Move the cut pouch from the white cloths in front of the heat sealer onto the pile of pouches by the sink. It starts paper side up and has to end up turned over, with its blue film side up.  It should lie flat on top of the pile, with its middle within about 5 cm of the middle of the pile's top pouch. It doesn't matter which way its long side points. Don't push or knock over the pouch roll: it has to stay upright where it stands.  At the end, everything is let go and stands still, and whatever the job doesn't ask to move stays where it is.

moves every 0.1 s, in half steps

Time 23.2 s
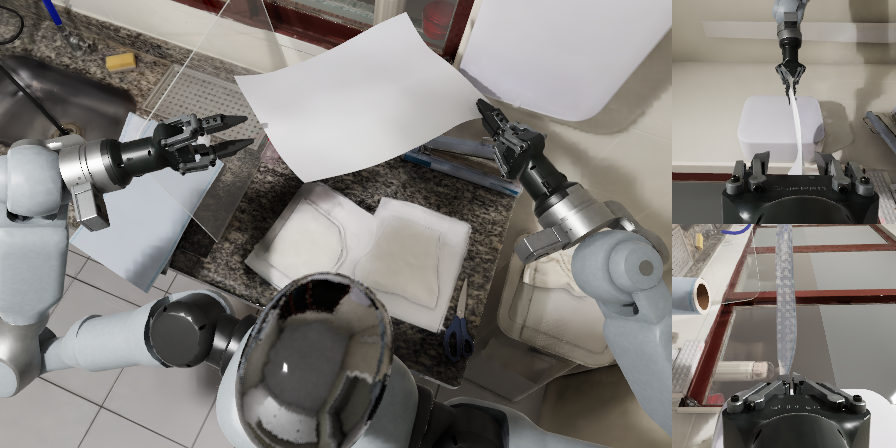C566 R556642366453501588500400502004e635670226 L473641351596500528500600500054e366708279

R493484497
R493490497
R496494499
R498496498
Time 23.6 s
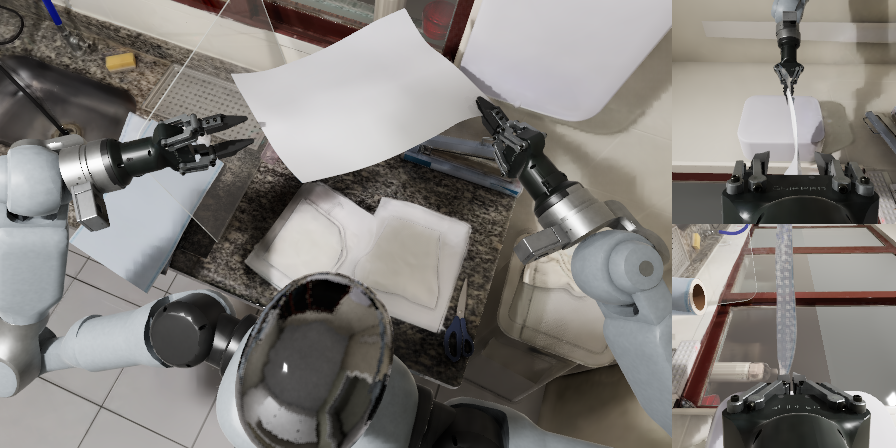C566 R556641366453500588500400500004e635670226 L473641351596500528500600500054e366708279

hold
hold
hold
L518500507500500500487
L533500512500500500487
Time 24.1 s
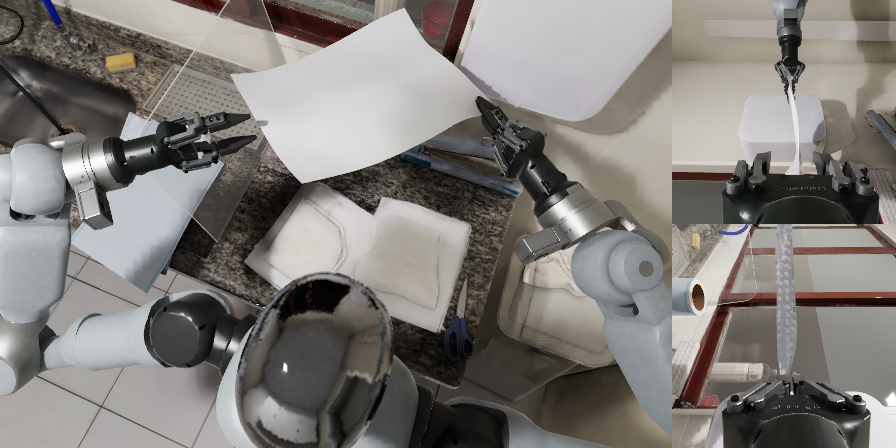C566 R556640366453500588500400500004e635670226 L475641352596499528501600500047e365707280

L538504509500502502491
L521504504
L517502505498500500489
L518500507498500500489
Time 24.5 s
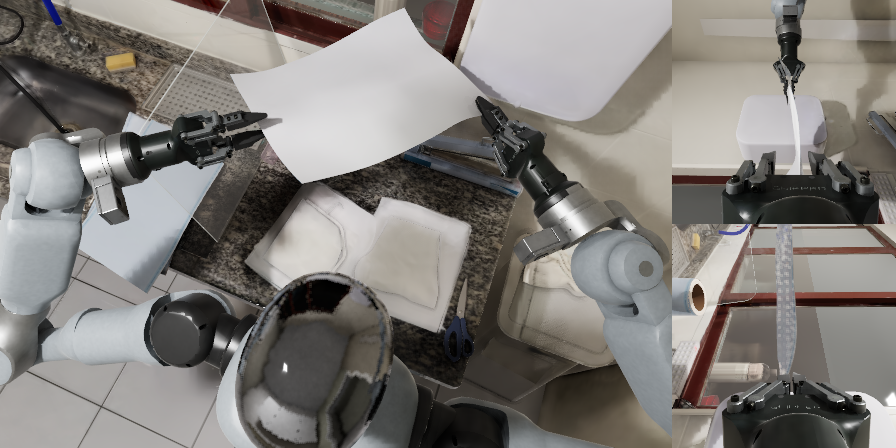C566 R556640366453500588500400500004e635670226 L480641354596500528500600500036e365705284

L519502505500500500492
L513502506
L513504504
L511502504
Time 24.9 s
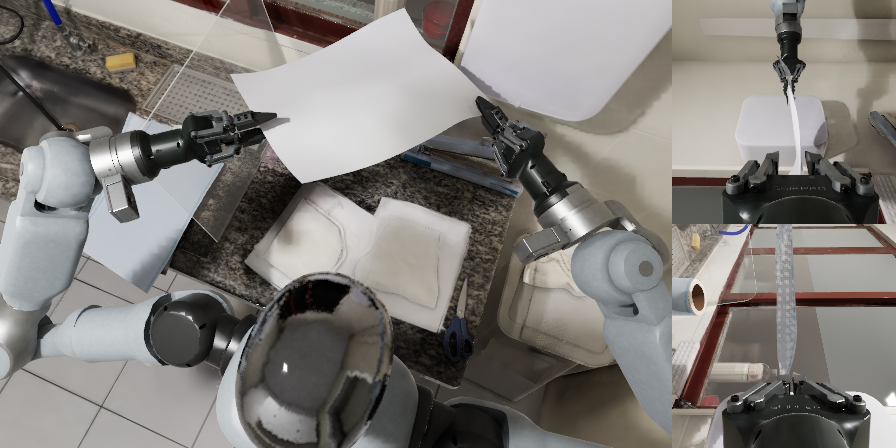C566 R556640366453500588500400500004e635670226 L483641354596500528500600500031e364703285

L511502504
L511502504
L511502502
L504502501500500500469
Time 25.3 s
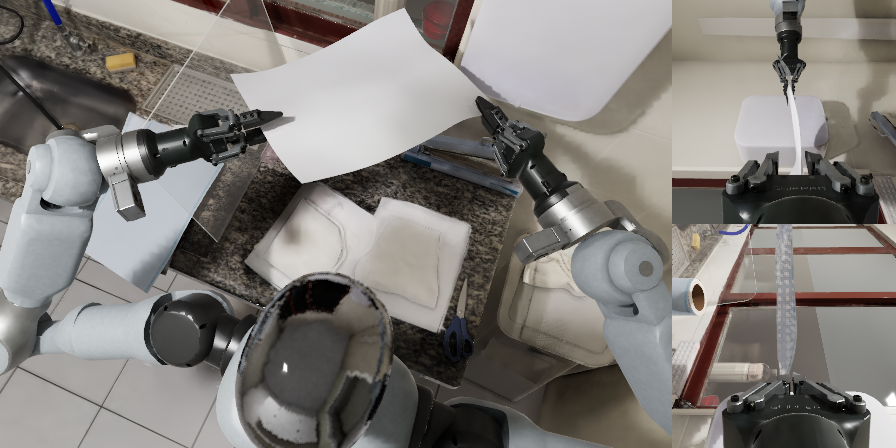C566 R556640366453500588500400500004e635670226 L485641355596500528500600500026e364702287

L502502502500500500469
L500500502500500500480
hold
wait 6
R500502498500500500540
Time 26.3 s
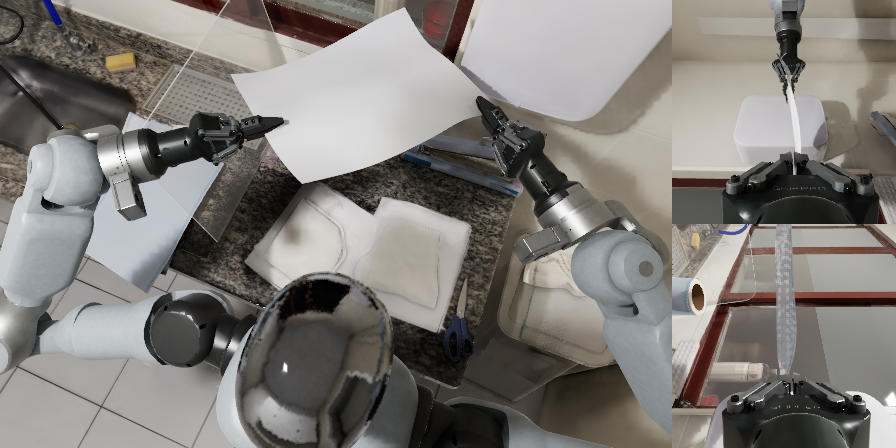C566 R556640366453500588500400500007e635670226 L485641355596500528500600500004e364702287

R502502498500500500540
R508500486500500500540
R514500477500500500521
R518498474502500500508
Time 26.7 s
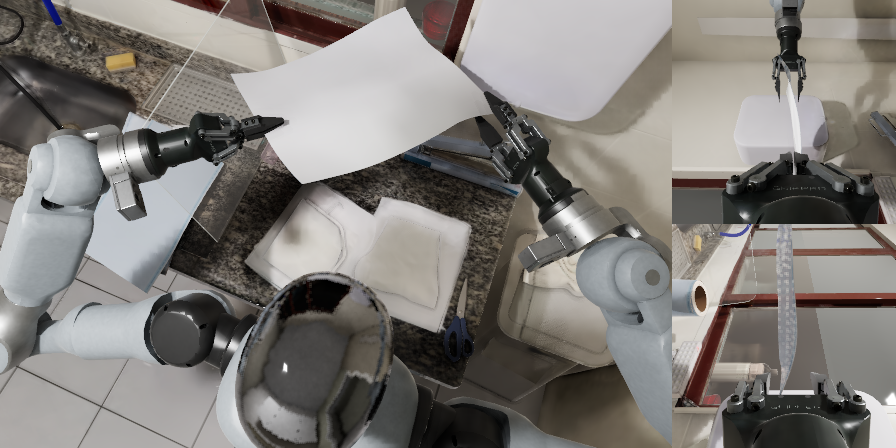C566 R557641362453500588500400500049e634672223 L485641355596500528500600500004e364702287

R516498477
R513498481 L488496502496498499497
R509498484 L476492504493498495497
R508500486 L469490508493496493497
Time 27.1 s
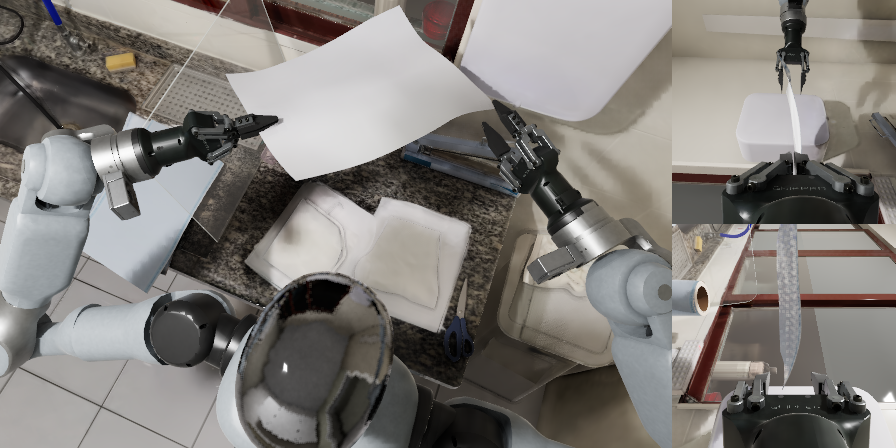C566 R559641359453500588500400500050e633675219 L482640355596499529502600497004e364703285

R508500486 L471490506495494493497
R507500484 L471490506495494493497
R509498484 L471490506493496493497
R510498486 L471490506493496493497
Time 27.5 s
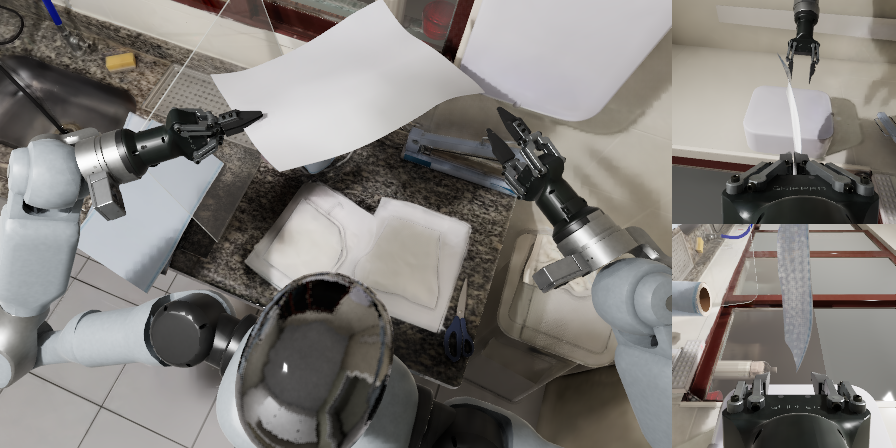C566 R561641356453500588500400500050e632678216 L477638356595495532507599492004e365705281

R510498488 L471490506495494493497
R508500486 L471490506493494493497
R510500486 L471492506493496493497
R509500484 L471492506495496493497
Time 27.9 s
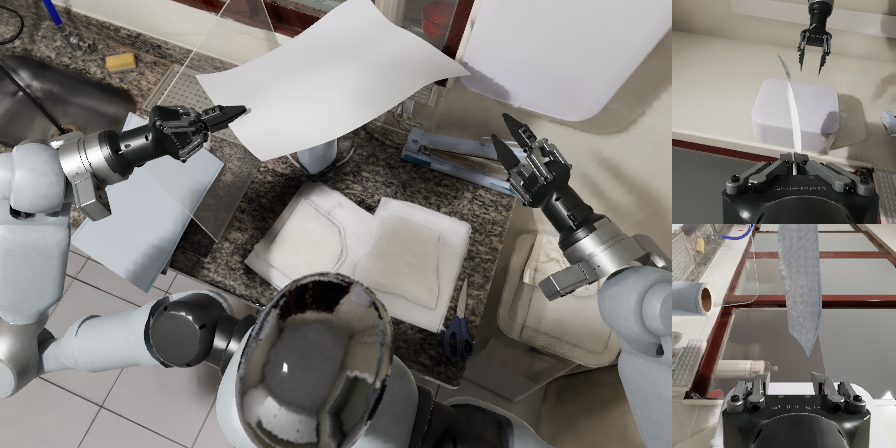C566 R562641353453500588500400500050e631680213 L471636357593492535512599488004e366707278

R510498486 L471492506493494493497
R508498486 L471492506493496493497
R510500486 L469492506495496493497
R509500484 L469492506493496493497
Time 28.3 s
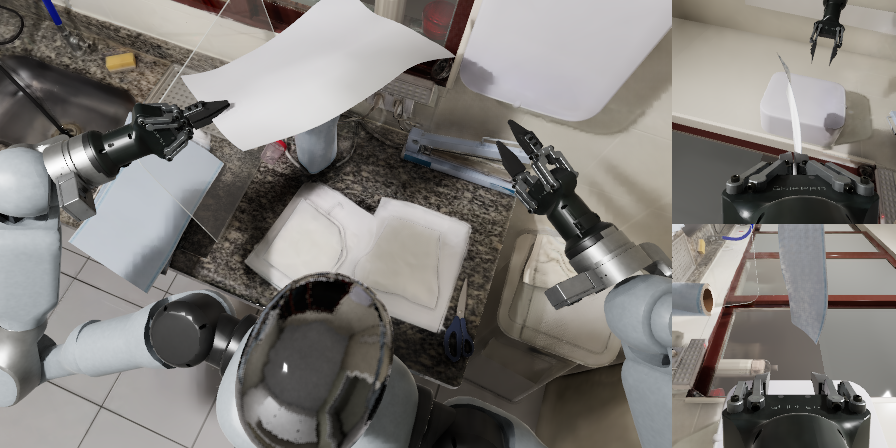C566 R564641350453500588500400500050e630682211 L465635358592490538518597484004e367709275

R508498486 L474494505493496493497
R505498493 L472494505495496493497
L470496504493496493497
L469494506492496491497
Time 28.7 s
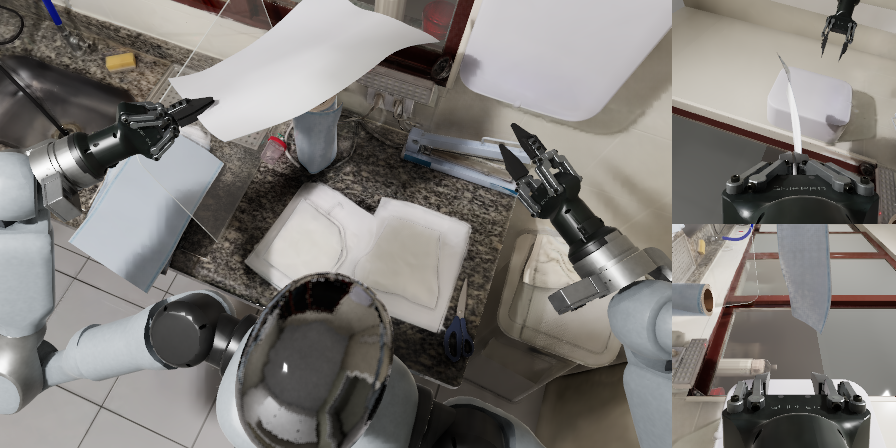C566 R564640349453500588500400500050e630683209 L460634359590487541523595480004e368710272

L471494506492496491497
L471496506492496491497
L469496506493496493497
L469496506493496493497
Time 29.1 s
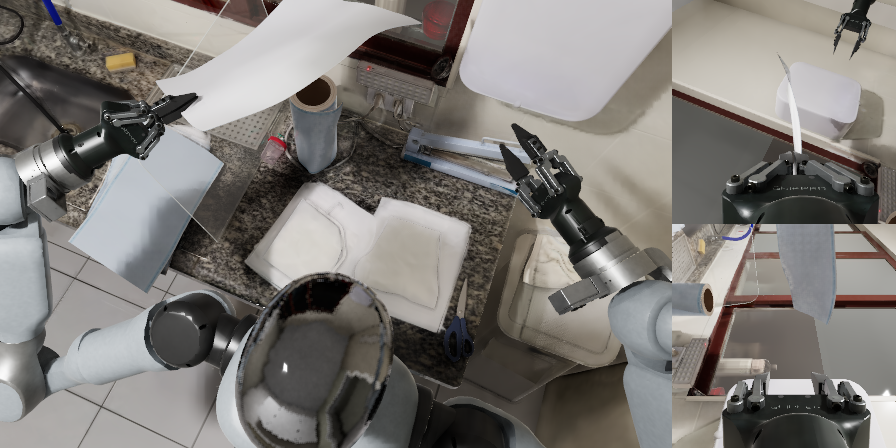C566 R564640349453500588500400500050e630683209 L454632360589484544529593476004e369711269

L474494503495496493497
L474496503493496493497
L472496503493496493497
L469496506493496493497
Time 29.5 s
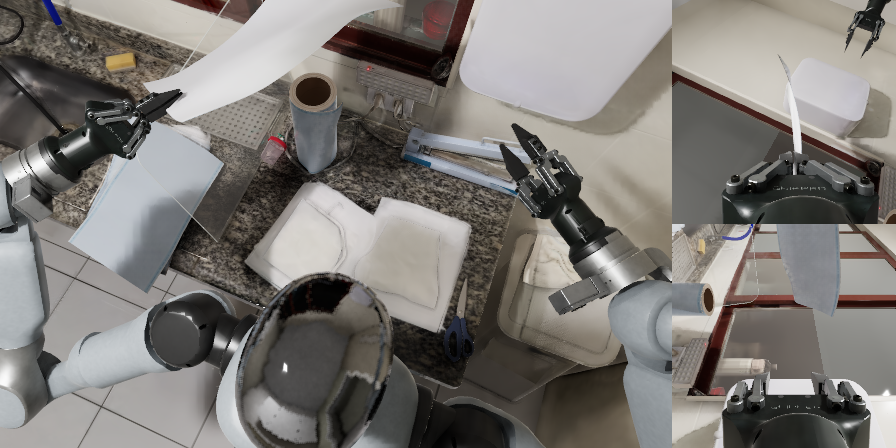C566 R564640349453500588500400500050e630683209 L449631361587482547534590472004e370712266

L470498504492496491497
L468498504492496491497
L469498506492498491497
L469498506492498491497
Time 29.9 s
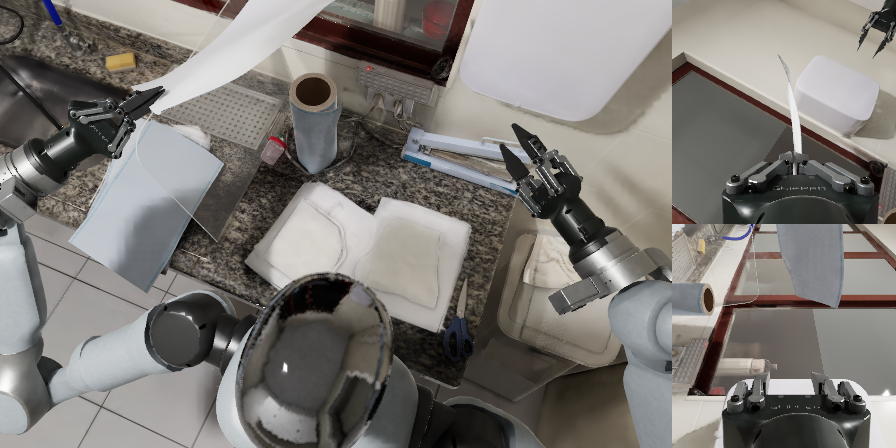C566 R564640349453500588500400500050e630683209 L443631362584479549540586469004e371713264

L478500504493498495497
L478500504493498495497
L474498503493496493497
L468500504492496491497
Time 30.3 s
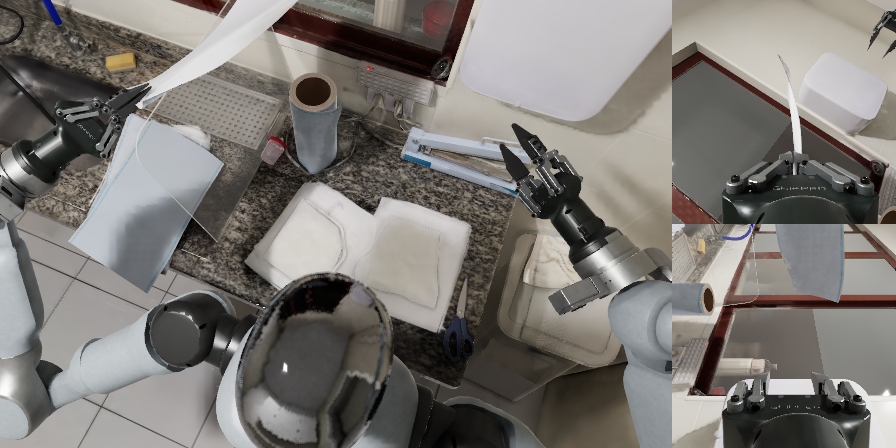C566 R564640349453500588500400500050e630683209 L438630363583478552544583465004e371713262

L470500502492498491497
L468500504490498492497
L469500506490496492497
L468498504490496492497
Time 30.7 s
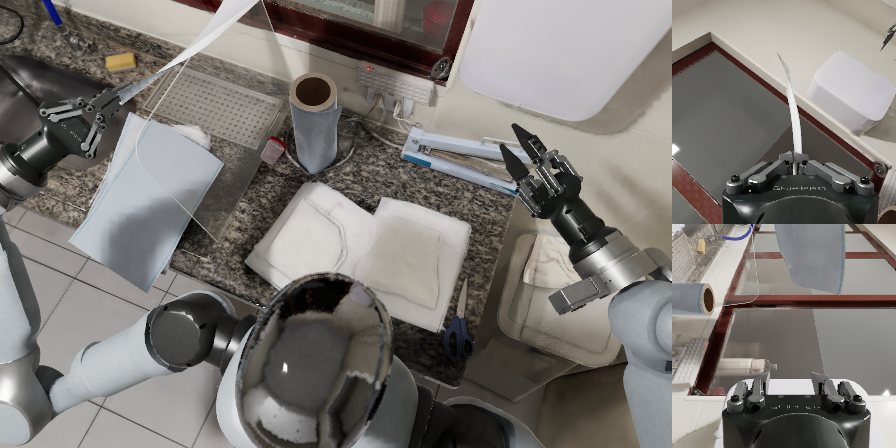C566 R564640349453500588500400500050e630683209 L432630364580476555550578461004e372713260

L470498504490498492497
L470500504490498492497
L468500502490496492497
L468500502492496491497
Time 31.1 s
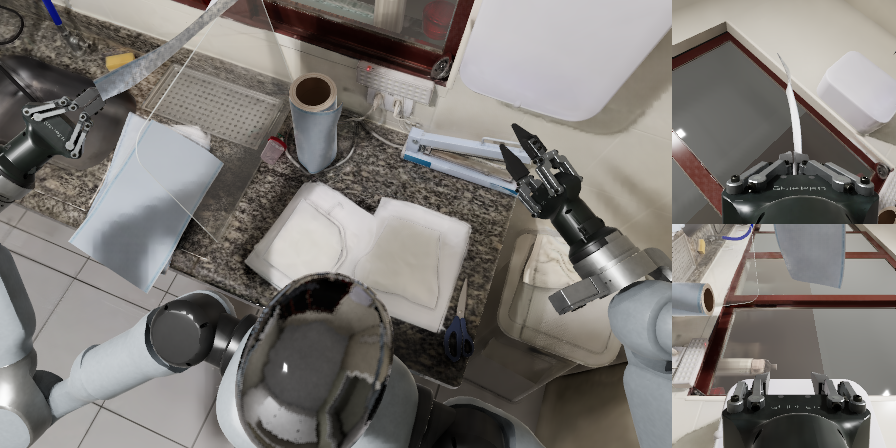C566 R564640349453500588500400500050e630683209 L426630364578475558555572457004e373713258

L470500502492498491497
L470502504490498492497
L474502505491498494497
L476502503491498494497
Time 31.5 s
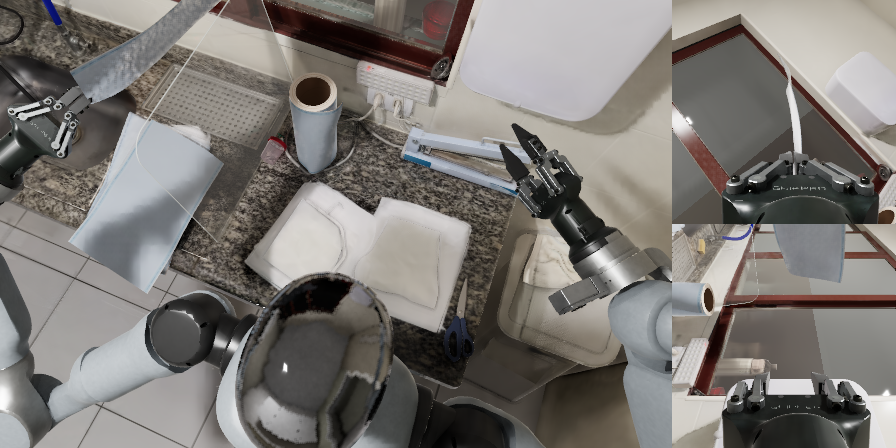C566 R564640349453500588500400500050e630683209 L421630365576474560559567455004e373713257

L472502501490498492497
L468502502490498492497
L468502502490498492497
L470502502490498492497
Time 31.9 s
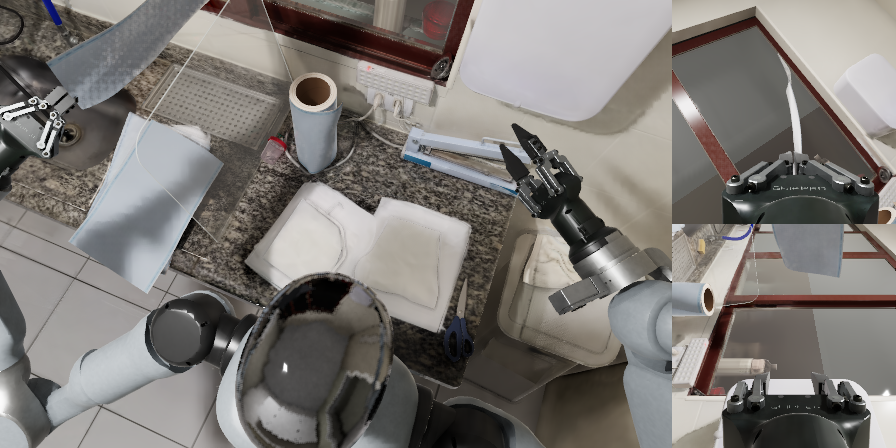C566 R564640349453500588500400500050e630683209 L415630366573474563564559450004e374712255

L470502502490496492497
L480502500493498495497
L480504500493498495497
L476508501490498492497
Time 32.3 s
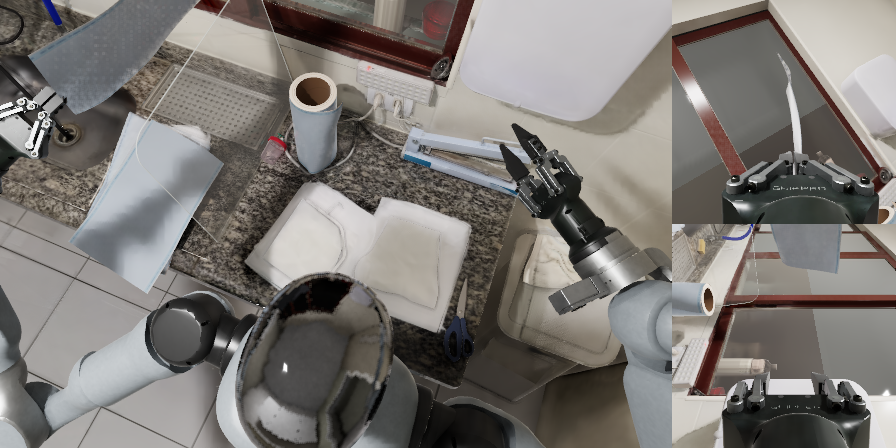C566 R564640349453500588500400500050e630683209 L410631366571475566567553448004e374711253

L470508502490498492497
L470510504490498492497
L470510504490498492497
L472510501490498492497
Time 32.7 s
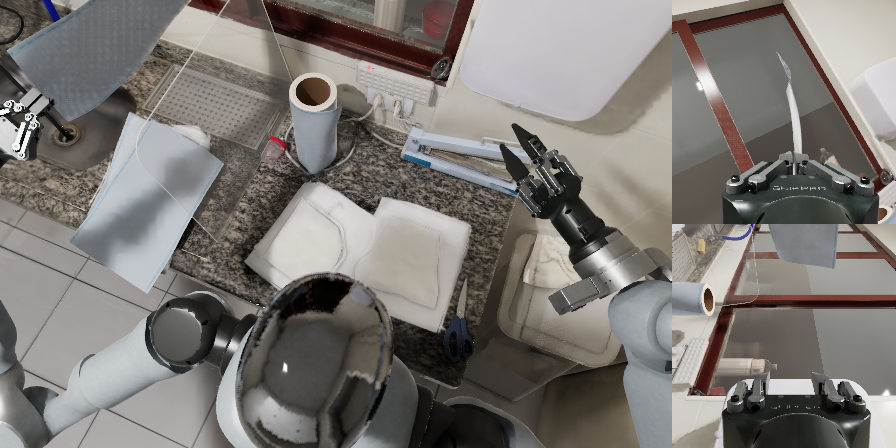C566 R564640349453500588500400500050e630683209 L405632367569475568570547447004e375710251

L478508502491498494497
L478510502491498494497
L474512501490498492497
L472514501490498492497
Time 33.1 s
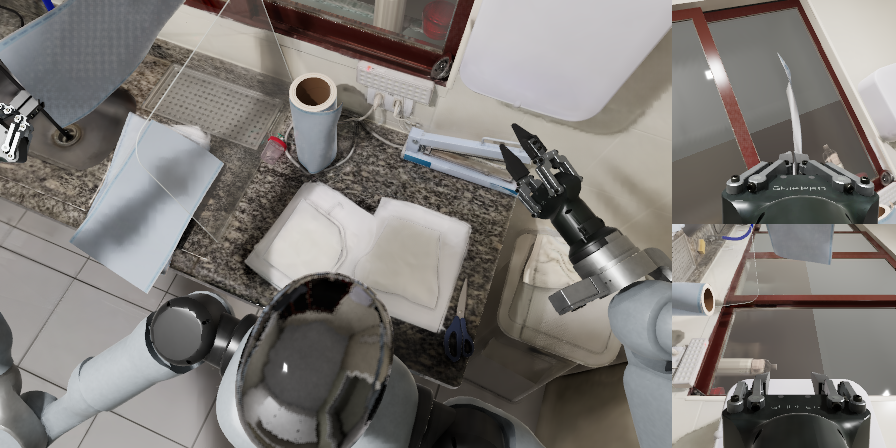C566 R564640349453500588500400500050e630683209 L400634368566476571573540445004e375709249

L472514503490498492497
L472514503490498492497
L472514501490498492497
L476512501492500491497
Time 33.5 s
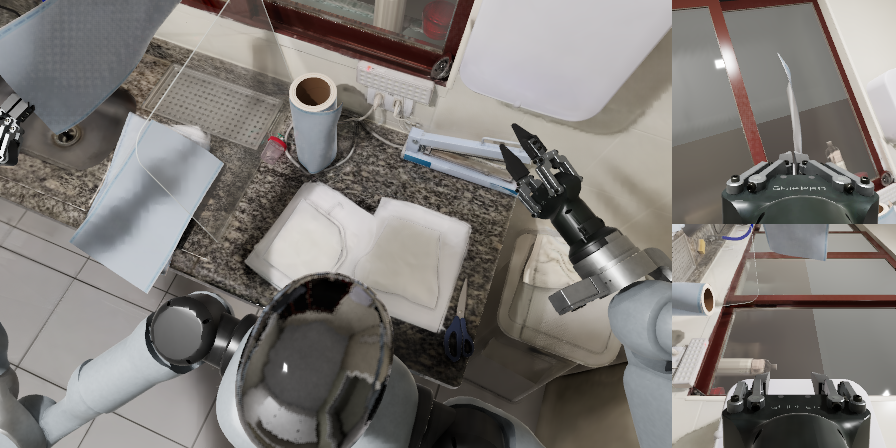C566 R564640349453500588500400500050e630683209 L394637368564477574576531444004e376708248

L478514500492498491497
L476518503490498492497
L474518503490498492497
L474518501490498492497
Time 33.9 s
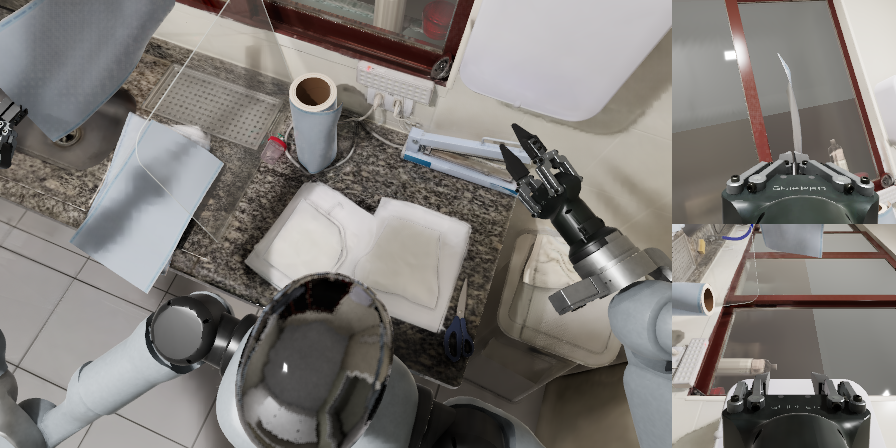C566 R564640349453500588500400500050e630683209 L389640369561478576579523443004e376708246

L474518501490498490497
L474518501490498490497
L478516502493498493497
L480516500493498493497
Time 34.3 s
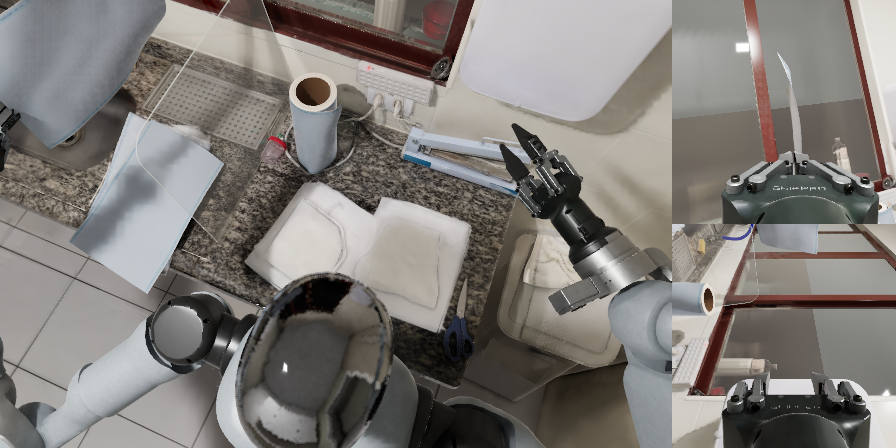C566 R564640349453500588500400500050e630683209 L385642370559479578581516443004e377707245

L480518500490498492497
L478520500490498490497
L478520500492498489497
L476522501492498489497e506480480
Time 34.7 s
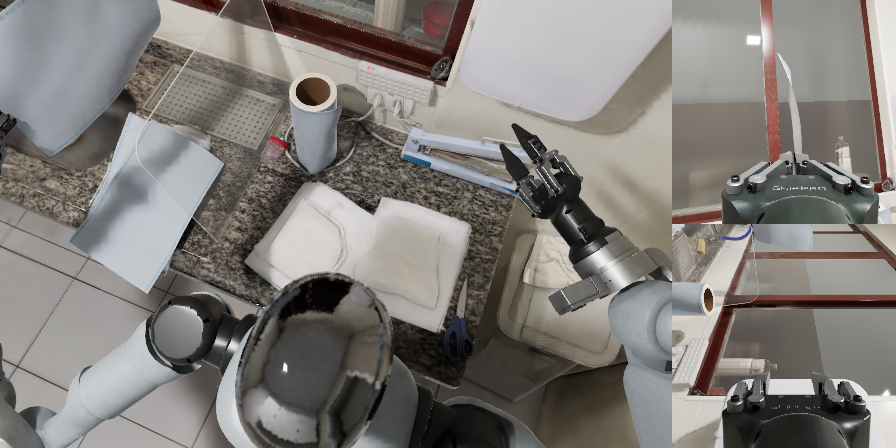C566 R564640349453500588500400500050e630683209 L381646370557480580582508444004e378707243

L476520501490498490497e504472479
L482518501491498494497
L484518499493498493497
L482520499492498489497
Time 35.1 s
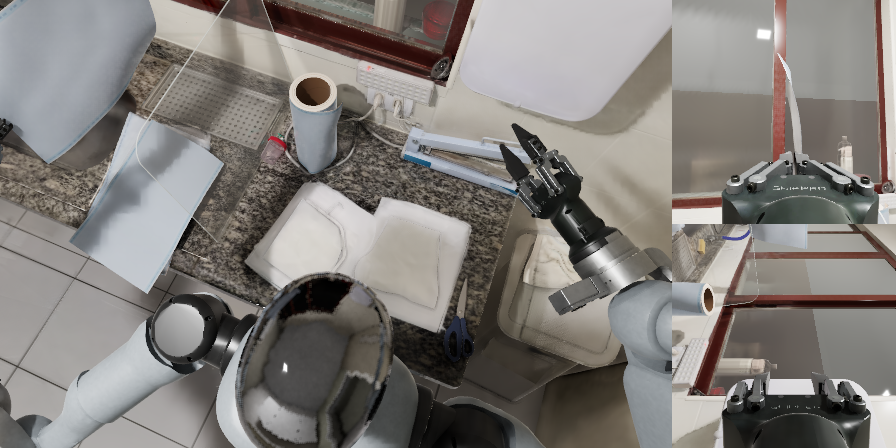C566 R564640349453500588500400500050e630683209 L376650370554482582583499444004e379703240

L478522500490498488497e506476480
L480524500490498490497e506468478
L478526500490496490497
L480524500492498489497
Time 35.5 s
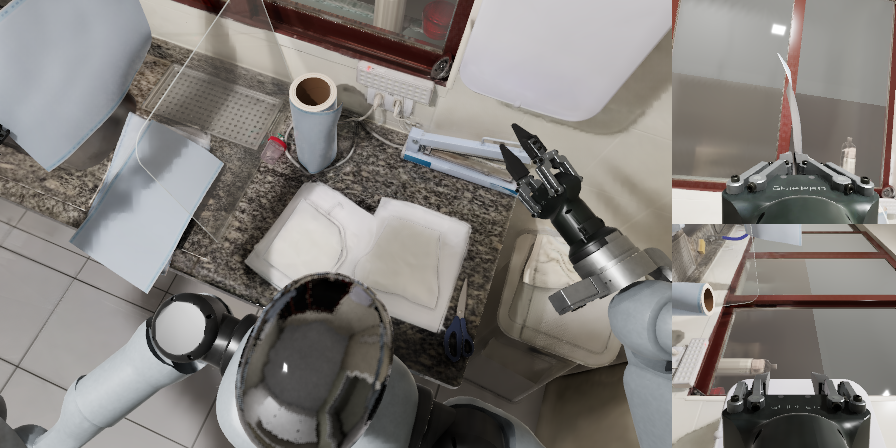C566 R564640349453500588500400500050e630683209 L372655370552483584584489446004e380699237

L483524497490498490497
L485526497490498488497e508470478
L485526497490498488497e510464476
L485530497488498490497
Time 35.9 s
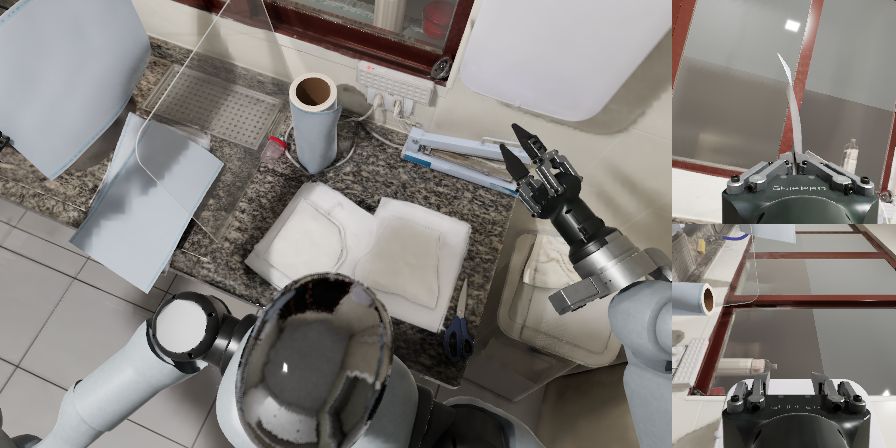C566 R564640349453500588500400500050e630683209 L369660370549485586583478448004e381695234

L485528497490498488497
L489518498494498491497
L493520495492498491497e509474484
L495524493491498487497e512468479
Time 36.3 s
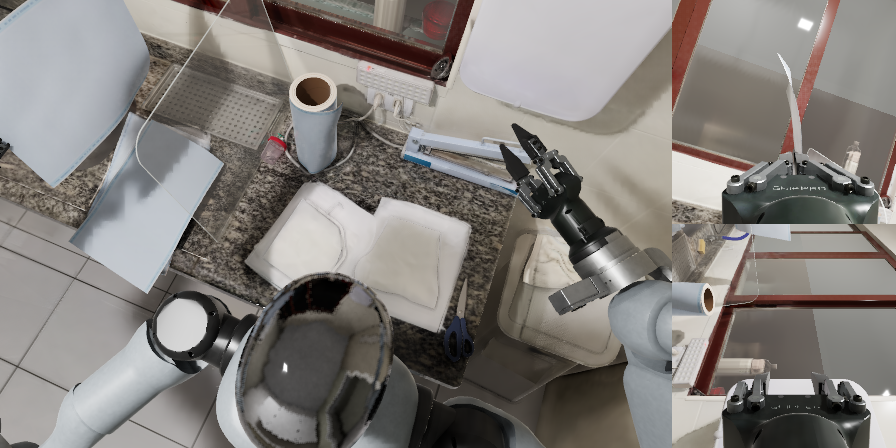C566 R564640349453500588500400500050e630683209 L367664369547487587582469451004e382692232

L495532493489498486497
L499530494489498486497
L499526494490498488497
L501526494490500488497e508480488
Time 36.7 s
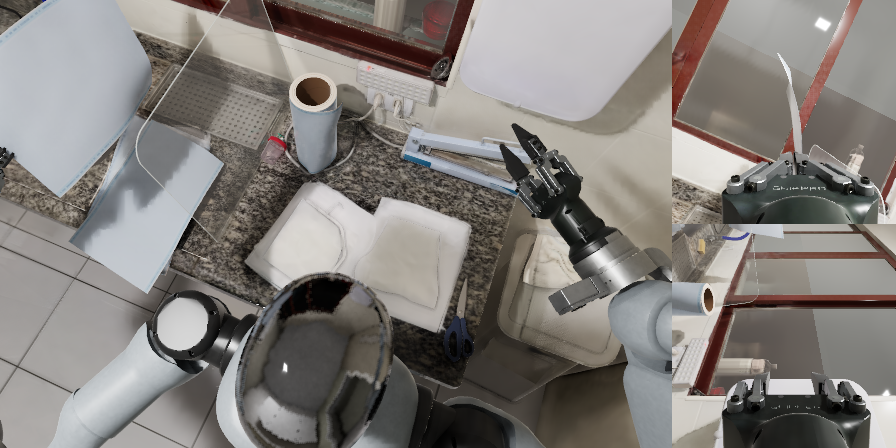C566 R564640349453500588500400500050e630683209 L366669368544489589579458455004e384690229

L501528494491500487497e508476488
L501532494491500487497
L503530493490500488497
L501528494489498486497
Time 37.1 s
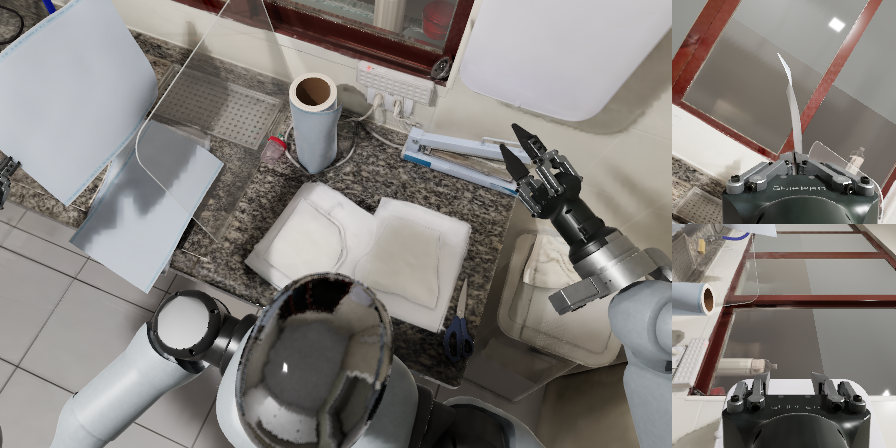C566 R564640349453500588500400500050e630683209 L365675367542491590575448459004e386686227

L501518494494498491497
L503520495495500493497e507484493
L503524495494500489497e507480493
L503530493491500487497
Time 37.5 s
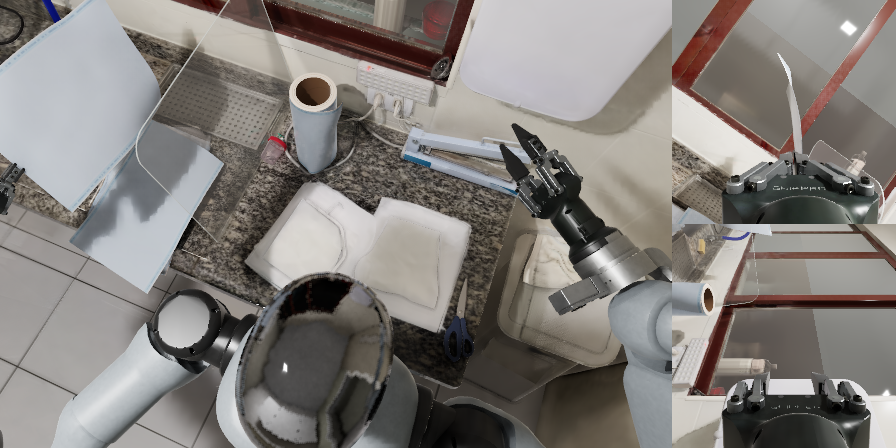C566 R564640349453500588500400500050e630683209 L365679366541492591572442462004e387684225

L502530491491498487497
L503528493491498487497
L505524495492500489497
L503524495494500491497
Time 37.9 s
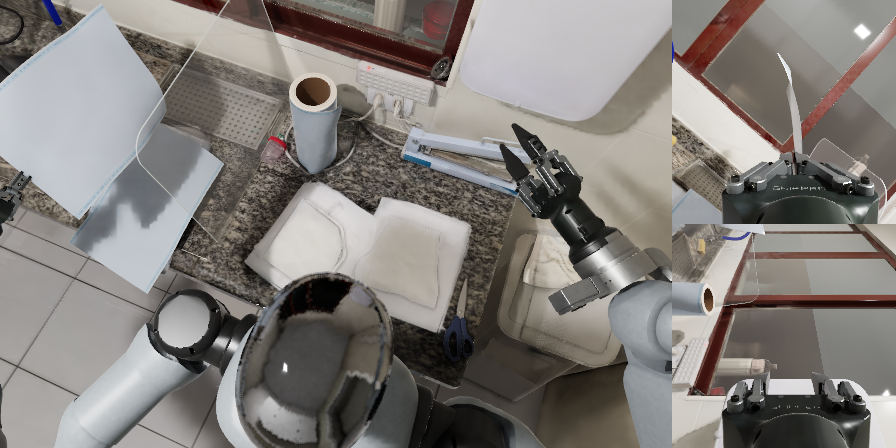C566 R564640349453500588500400500050e630683209 L364685365539494592568434467004e389683224

L503528493494498489497e505482495
L503530493491498487497e505480495
L503530493492500489497
L503528493494500489497
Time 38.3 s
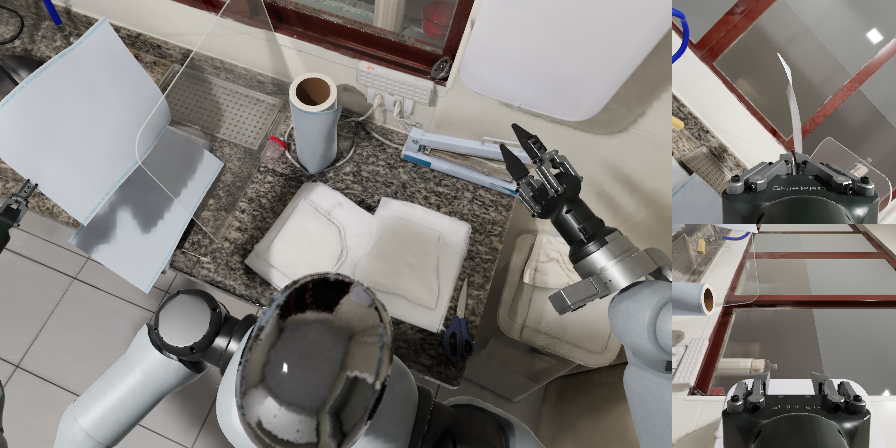C566 R564640349453500588500400500050e630683209 L364691364538496593563427471004e390681223

L503528493493498487497
L501518496494498491497e504486497
L505518495495500493497e502482500
L505524495494500491497
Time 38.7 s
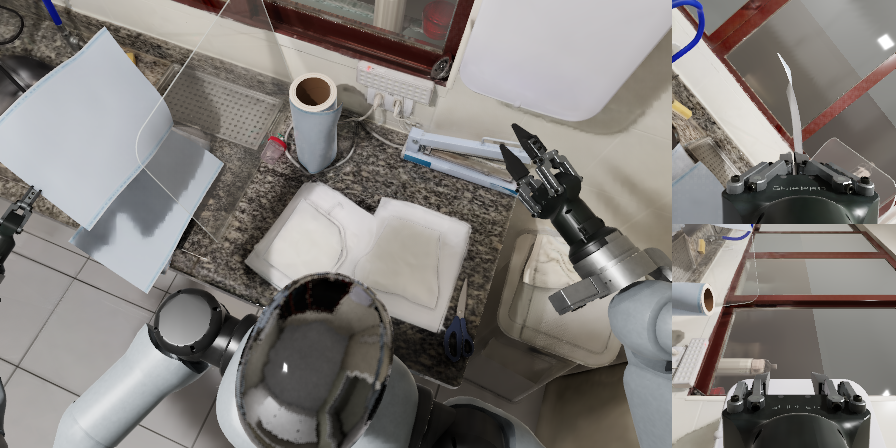C566 R564640349453500588500400500050e630683209 L364696363536498593558422476004e390679222

L505528495494500489497
L505530493494498489497
L505528493494498489497
L505528495494500489497e500488500
